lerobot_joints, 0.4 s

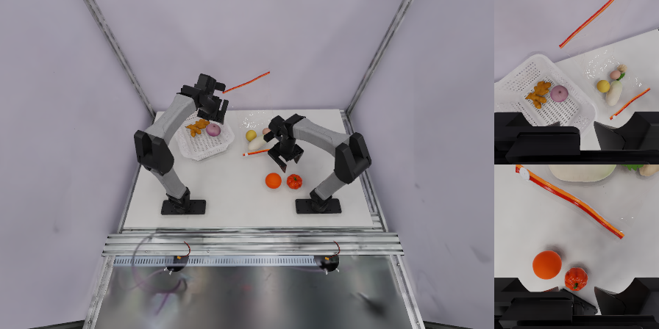R joints 38 83 63 -69 0 -1, 156 -183 111, 1 1 -100, 63 -78 0, 74. L joints -24 92 91 -56 -1 -2, 338 157 215, 51 -21 -84, -36 -93 1, 70. Camera -339 -6 955, 51 2 -86, 0 -100 -2
{"right_j1.pos": 38.4, "right_j2.pos": 82.8, "right_j3.pos": 62.6, "right_j4.pos": -68.9, "right_j5.pos": 0.2, "right_j6.pos": -0.6, "right_grip.pos": 100, "left_j1.pos": -23.8, "left_j2.pos": 91.7, "left_j3.pos": 90.8, "left_j4.pos": -56.0, "left_j5.pos": -0.8, "left_j6.pos": -2.4, "left_grip.pos": 94}

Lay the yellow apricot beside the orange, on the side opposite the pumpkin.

{"right_j1.pos": 35.8, "right_j2.pos": 105.1, "right_j3.pos": 90.1, "right_j4.pos": -63.7, "right_j5.pos": -3.2, "right_j6.pos": -12.7, "right_grip.pos": 100, "left_j1.pos": -17.2, "left_j2.pos": 85.1, "left_j3.pos": 82.5, "left_j4.pos": -56.7, "left_j5.pos": 0.2, "left_j6.pos": 0.1, "left_grip.pos": 94}
